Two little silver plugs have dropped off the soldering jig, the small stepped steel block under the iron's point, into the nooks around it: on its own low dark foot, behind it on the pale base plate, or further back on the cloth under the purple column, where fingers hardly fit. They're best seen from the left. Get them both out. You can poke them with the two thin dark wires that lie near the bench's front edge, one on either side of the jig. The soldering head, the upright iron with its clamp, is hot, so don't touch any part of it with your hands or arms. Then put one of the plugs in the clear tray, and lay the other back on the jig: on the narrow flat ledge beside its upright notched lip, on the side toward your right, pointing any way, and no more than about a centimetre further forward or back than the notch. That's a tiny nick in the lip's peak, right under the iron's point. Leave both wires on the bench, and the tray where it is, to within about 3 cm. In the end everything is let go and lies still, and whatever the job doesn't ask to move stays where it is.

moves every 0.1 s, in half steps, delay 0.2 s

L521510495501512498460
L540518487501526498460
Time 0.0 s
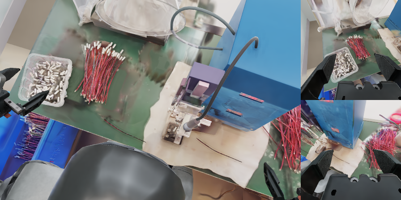C577 R568633247490558581599510505083e546624184 L436632292550557565580498440082e419630230

L576534478502548496460
L600544470504564497473
L623554461505578496486e499496488
L634558456505586496500e490490506
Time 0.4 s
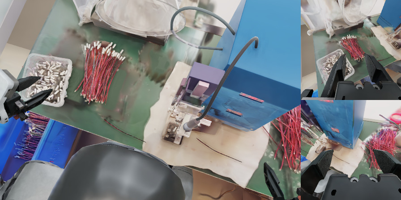C577 R568633247490558581599510505083e546624184 L444636290562555556568498427032e420632229

L643560453503592490500
L645560453504592488500
L634566452504586493500
L629568449502582496500e519520590
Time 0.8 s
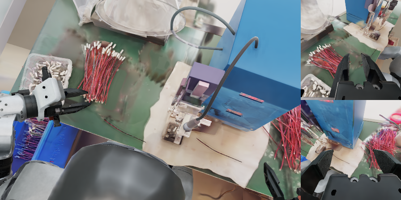C577 R568633247490558581599510505083e546624184 L466646283584551519524498403024e420632231

L613564450501566498500e525518578
L600562452498550499500
L590558456496528498500
L586554463500518500500
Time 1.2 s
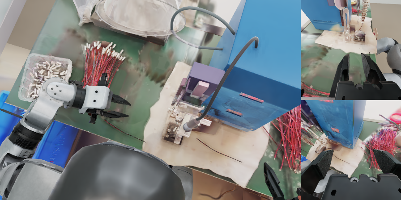C577 R568633247490558581599510505083e546624184 L488656276585549482479500402024e424636245

L572548469502508501500
L564540476
L548528482
L538518488
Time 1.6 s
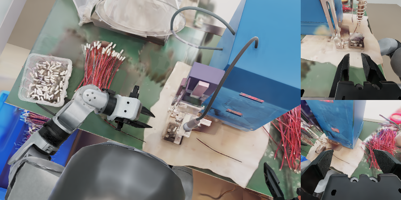C577 R568633247490558581599510505083e546624184 L502666270583548473470499405024e432641249

L522506493
L513498497
L507492499
L507492499
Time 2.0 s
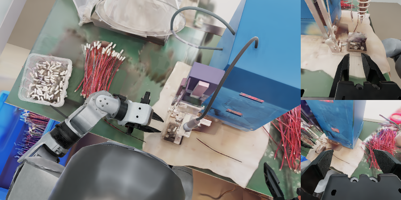C577 R568633247490558581599510505083e546624184 L506670268583549473470498405024e436643249

L507492499
L507492499
L507492499
L505494498
L503496499
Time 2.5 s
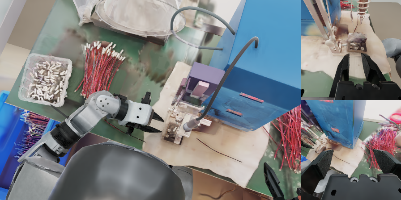C577 R568633247490558581599510505083e546624184 L507670268583549473469499405024e436643249

hold
hold
L513500496
L526502493
L533506492
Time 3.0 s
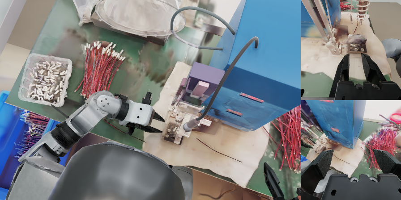C577 R568633247490558581599510505083e546624184 L507669268583549473469500405024e437644249

L534508490
L526512493
L517510493
L511510496
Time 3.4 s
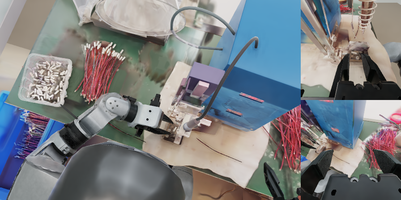C577 R568633247490558581599510505083e546624184 L513669266583548473468501405024e440645250

L508512497
L505516498
L505518496
L504512497
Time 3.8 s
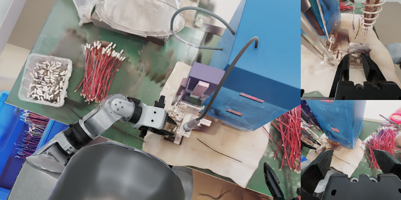C577 R568633247490558581599510505083e546624184 L515671266583549473469500405024e442645250

L501506498
L501506498
L500506500
L501506498
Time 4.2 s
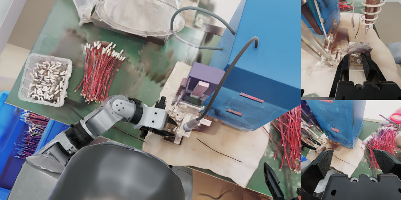C577 R568633247490558581599510505083e546624184 L516672266583549473468501405024e442645250

L501506498
L501506498
L500506500
L500506500
L501506498
L501506498
L501506498
L501506498
L500506500499500502494
L500506500499500502494
L502506501499498502488
L501506503499498502490
L503506504499496502492
L503506504499496502493
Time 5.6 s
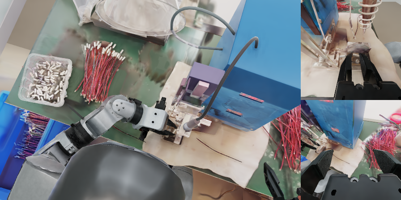C577 R568633247490558581599510505083e546624184 L515672265582549471466501406014e442645250

L501506503499496502495
L500506500497498501495
L501506498497498501495
L499508497
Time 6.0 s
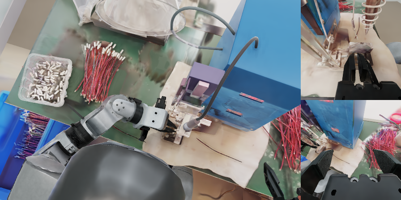C577 R568633247490558581599510505083e546624184 L516672266583549473468502405004e442645250

L497508496
L498506495
L498506495
L498506495496500503504
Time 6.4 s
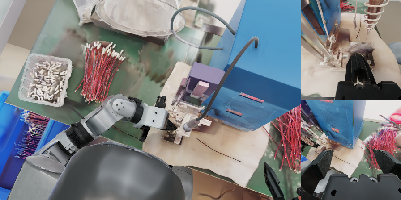C577 R568633247490558581599510505083e546624184 L516672266583548474469502405000e442645250

L498506495
L498506495
L497506496
L497506496
L498506495
L497506496
L497506496
L498506495
L498506495
L497506496
L497506496
L498506495
L497498496
L498488499
L497486501
L497486501
L497488501501496498500
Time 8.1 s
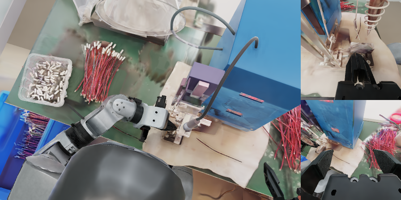C577 R568633247490558581599510505083e546624184 L516672266583549473469500405000e442645250

L497490501501490498500
L494492499501478498500
L488494501501466498500
L482494500502454496500
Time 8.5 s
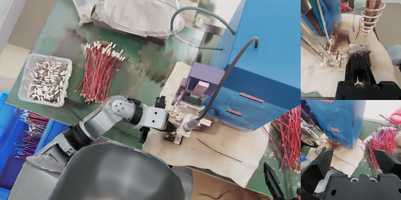C577 R568633247490558581599510505083e546624184 L516670265584549476472499404000e441645248

L482492500505446496500
L484490501505450496500
L487490503506456496500
L490492502504470497500
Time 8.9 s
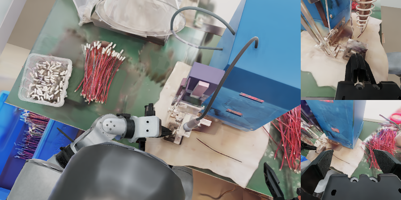C577 R568633247490558581599510505083e546624184 L513670264588548499500498400000e438645235

L494492499504480497500
L499492497504490497500
L503494495
L504496493
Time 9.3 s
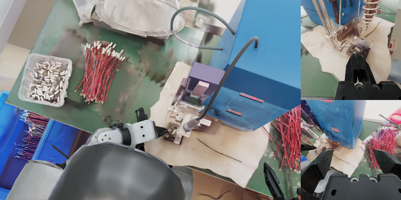C577 R568633247490558581599510505083e546624184 L511670265586547518520500402000e438643226

L504496493
L504496493
L504496493
L501498494
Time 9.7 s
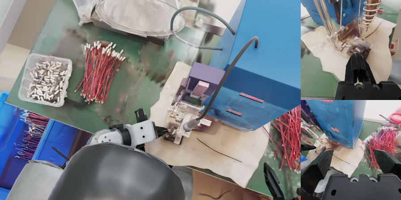C577 R568633247490558581599510505083e546624184 L511669266586547519521501402000e438643225

L500500496
hold
hold
hold
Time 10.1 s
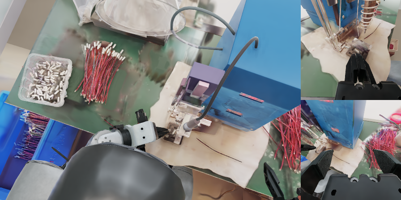C577 R568633247490558581599510505083e546624184 L511669265587546519521501402000e438643225

hold
L507500499498502499518
L514502498499504497518
L519506498498502499512
L520506497
L514508498
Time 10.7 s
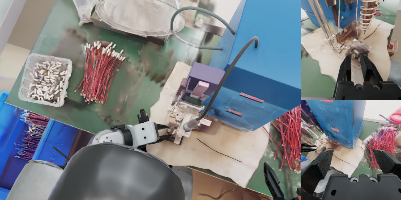C577 R568633247490558581599510505083e546624184 L512669265587546518520501402017e439643226

L507514499
L504514500
L504512502
L504510502
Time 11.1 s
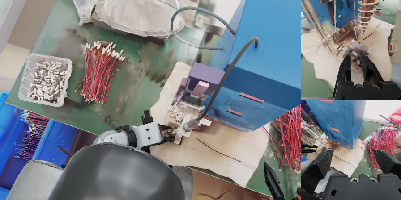C577 R568633247490558581599510505083e546624184 L514671264587546518520500402018e440644226

L504508502
L502508505
L501506507
L497506510
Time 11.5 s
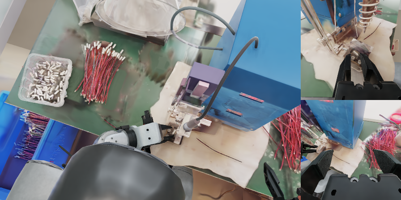C577 R568633247490558581599510505083e546624184 L515672265587545518520502402018e440644226

L495504513
L497504514
L496504516
L495504515
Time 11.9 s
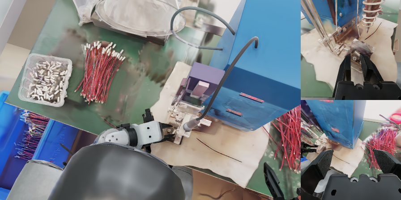C577 R568633247490558581599510505083e546624184 L515672266587545518519502402018e441645227

L495504513
L496504507
L500504500
L503506495
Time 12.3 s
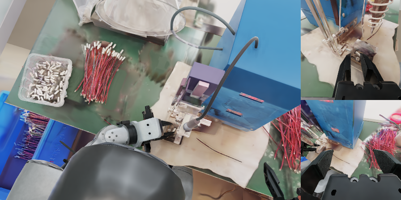C577 R568633247490558581599510505083e546624184 L515672267588545517518501402018e441645229

L506506492
L505506496
L502504496
L498504499
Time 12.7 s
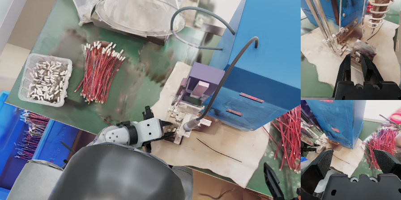C577 R568633247490558581599510505083e546624184 L515672267588545518519501402018e441645228

L498504499
L498504499
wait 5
L500498500
L500492500500502500500
L498488499
